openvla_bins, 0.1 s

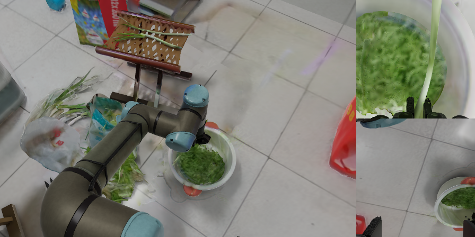R 175 286 655, 18 3 98, -94 -29 18, 87. L 54 88 1128, 0 50 87, -88 -41 23, 11. Camera 1139, 0 -49 -87

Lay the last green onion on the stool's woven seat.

128 128 128 128 128 128 255 128 123 119 128 128 128 29
